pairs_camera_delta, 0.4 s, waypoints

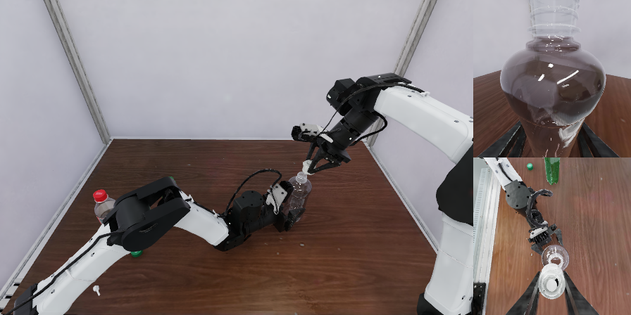R 194 22 655, -53 68 51, 0 -60 80, 31. L 175 139 756, 86 -24 44, 50 55 -67, 65. Camera 645, 0 -77 -64

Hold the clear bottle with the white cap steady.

R: position x=-12 y=-7 z=+2 rotation rx=+1.4 ry=-2.5 rz=+1.8 grip=-31 | L: grip=-41
